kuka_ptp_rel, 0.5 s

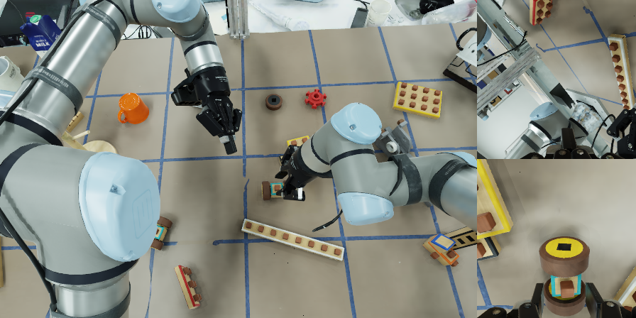R joints 96 -78 125 -140 -69 -262, 441 -94 64, 0 35 -94, -100 2 1, 44. L joints -102 -139 -48 -149 64 -59, 469 21 225, -90 -26 -35, 44 -57 -70, 0. Camera 177 -20 802, 42 4 -91, -2 -100 -5

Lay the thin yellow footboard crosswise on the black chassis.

R: PTP_REL {A1 -0.21, A2 -0.61, A3 -0.22, A4 0.91, A5 0.01, A6 -0.22}
R: GRIP(43.4)
L: GRIP(0.3)
